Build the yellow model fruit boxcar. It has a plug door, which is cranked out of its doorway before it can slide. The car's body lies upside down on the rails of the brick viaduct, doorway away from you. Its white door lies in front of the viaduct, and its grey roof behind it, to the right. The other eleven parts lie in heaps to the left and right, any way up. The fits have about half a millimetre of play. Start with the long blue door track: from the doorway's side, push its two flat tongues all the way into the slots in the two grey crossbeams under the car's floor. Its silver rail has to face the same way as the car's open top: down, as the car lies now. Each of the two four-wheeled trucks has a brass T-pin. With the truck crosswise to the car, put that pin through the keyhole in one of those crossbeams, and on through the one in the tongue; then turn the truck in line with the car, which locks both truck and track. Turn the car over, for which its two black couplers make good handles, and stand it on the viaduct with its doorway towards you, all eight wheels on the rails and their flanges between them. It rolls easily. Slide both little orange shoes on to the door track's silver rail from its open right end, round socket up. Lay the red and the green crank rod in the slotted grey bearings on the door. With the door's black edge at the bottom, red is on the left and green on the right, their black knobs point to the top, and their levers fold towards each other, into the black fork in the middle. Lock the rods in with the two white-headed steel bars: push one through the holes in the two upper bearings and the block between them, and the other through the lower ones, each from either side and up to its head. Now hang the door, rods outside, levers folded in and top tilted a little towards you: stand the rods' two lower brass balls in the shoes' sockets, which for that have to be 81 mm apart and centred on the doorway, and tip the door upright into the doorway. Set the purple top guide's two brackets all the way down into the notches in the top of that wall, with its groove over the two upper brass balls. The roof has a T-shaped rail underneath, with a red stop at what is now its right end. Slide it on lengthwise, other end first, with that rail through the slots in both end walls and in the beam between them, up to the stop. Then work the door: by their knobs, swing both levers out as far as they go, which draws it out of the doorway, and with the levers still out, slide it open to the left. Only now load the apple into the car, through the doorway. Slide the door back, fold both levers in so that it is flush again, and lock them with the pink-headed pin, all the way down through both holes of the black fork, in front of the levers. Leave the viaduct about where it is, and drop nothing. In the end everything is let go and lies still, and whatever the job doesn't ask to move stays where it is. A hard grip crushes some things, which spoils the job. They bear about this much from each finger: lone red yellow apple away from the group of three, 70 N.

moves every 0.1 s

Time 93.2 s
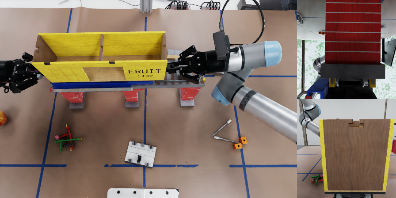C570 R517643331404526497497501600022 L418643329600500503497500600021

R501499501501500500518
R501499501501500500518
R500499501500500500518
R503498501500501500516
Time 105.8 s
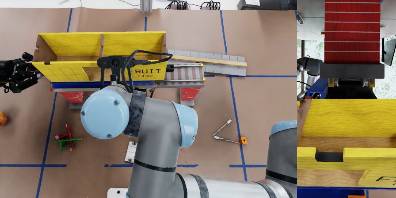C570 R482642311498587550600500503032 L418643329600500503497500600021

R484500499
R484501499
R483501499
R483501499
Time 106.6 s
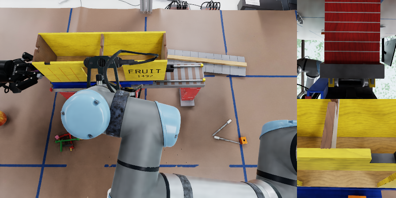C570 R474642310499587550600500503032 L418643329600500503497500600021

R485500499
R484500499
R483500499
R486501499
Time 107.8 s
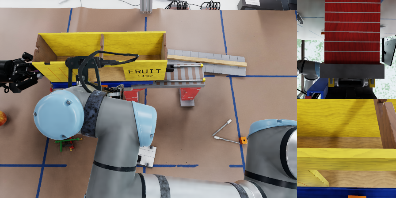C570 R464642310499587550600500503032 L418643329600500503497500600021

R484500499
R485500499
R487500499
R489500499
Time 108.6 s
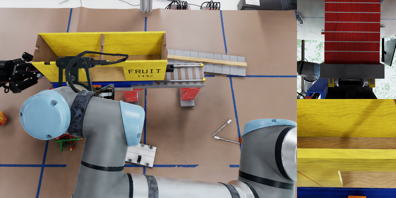C570 R459642310499587550600500503032 L418643329600500503497500600021

R497500499
R498500499
hold
hold
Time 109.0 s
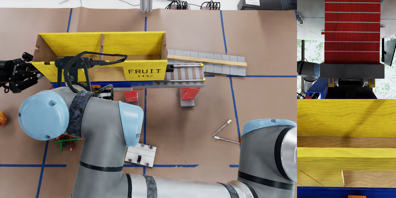C570 R458643310499587550600500503032 L418643329600500503497500600021

hold
hold
hold
hold
R500500500
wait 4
R499500500500500500506
R499500500500500500506
R500500500500500500506
R500500500500500500506
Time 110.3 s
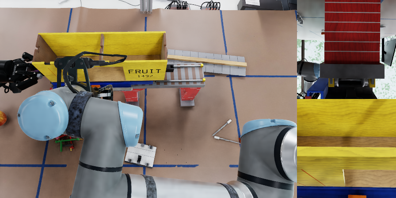C570 R458642310499587550600500503037 L418643329600500503497500600021

R500498499
R500496498
R501490494
R501485490500501501500
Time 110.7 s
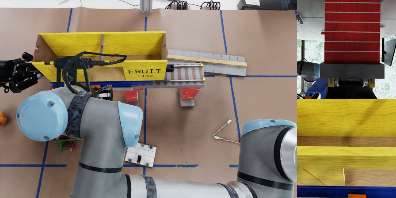C570 R458642309499587550600500503038 L418643329600500503497500600021

R507487485496509505500
R512490482493517510500
R522501477487530516500
R530511475483541521500
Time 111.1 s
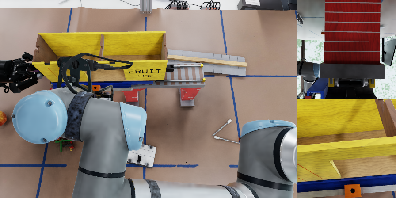C570 R460639305498589546599507491038 L418643329600500503497500600021

R538518470477551523500
R543521466474557524500
R547518452467554522506
R550515441461549519506
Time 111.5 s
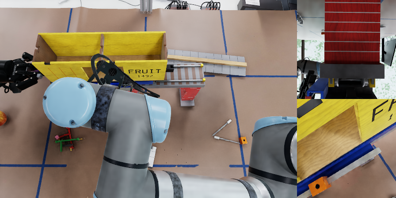C570 R469644296495596527583519447038 L418643329600500503497500600021

R544506433461520515506
R538498429464491512506
R526493438475460511500
R517491448486437512500
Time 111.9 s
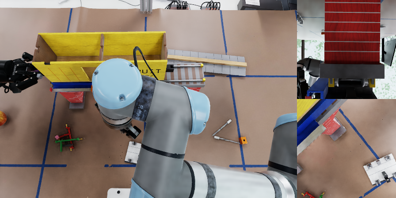C570 R478645280485599498581511442044 L418643329600500503497500600021

R511493460497422513500
R507496470505414514500
R506501478511411515500
R506505484515409515500
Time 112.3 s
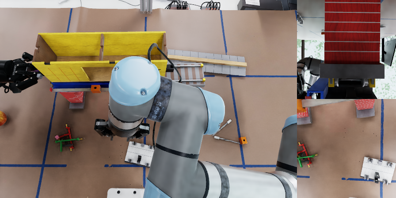C570 R480643273480597487598519495044 L418643329600500503497500600021

R509510487517407515500
R511513490519405514500
R517519494520403513500
R522524497522402512500
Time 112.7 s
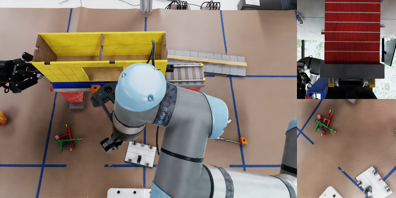C570 R482646270480597485568525568044 L418643329600500503497500600021

R534532502522400509500
R545540505523398506500
R564549509522402501500
R581557513521406496500
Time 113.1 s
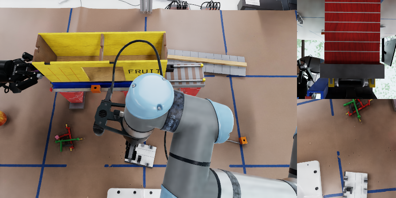C570 R488651270483598487515516598044 L418643329600500503497500600021

R599561516518419490500
R613562518515433486500
R623558518511452481500
R624551516508470479500
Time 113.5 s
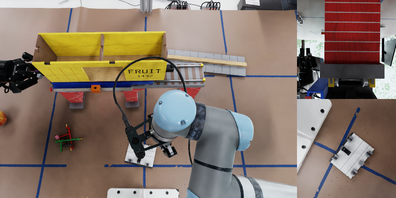C570 R514667274499600496453503588044 L418643329600500503497500600021

R624541514507488479500
R624534512507499478500
R624526511508509479500
R625521510509515479500
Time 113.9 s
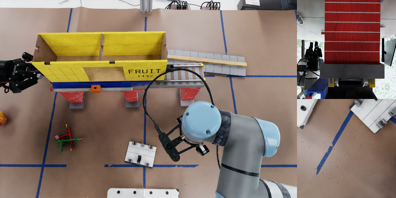C570 R543676277517599502449507586044 L418643329600500503497500600021

R626514508510521479500
R627509506511524479500
R625502503513526479500
R623497502514527480500
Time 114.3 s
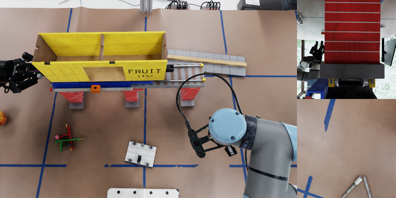C570 R573679278535594506468506594044 L418643329600500503497500600021

R603494500513523483500
R585492500511520486500
R557493499508513491500
R536495500505508494500
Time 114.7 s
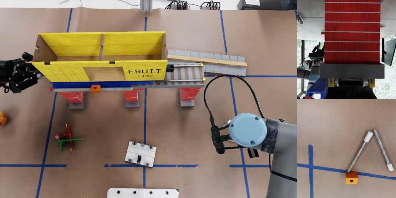C570 R593678278546588507484501599044 L418643329600500503497500600021

R520496500503504497500
R511498500502502498500
R506498500
R504499500
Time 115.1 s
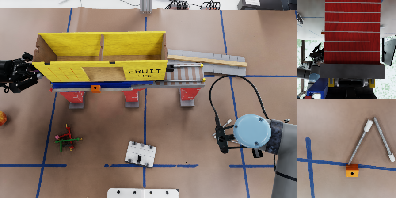C570 R597677278549587508487498599044 L418643329600500503497500600021

R502499500
hold
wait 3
R498505500
R497510500
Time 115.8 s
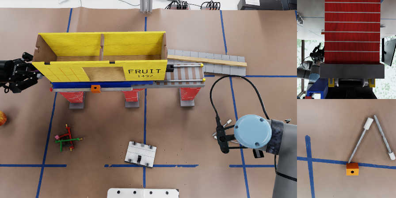C570 R598677278549587508487498599044 L418643329600500503497500600021

R495521500499501500500
R494532500
R496539500
R499543500
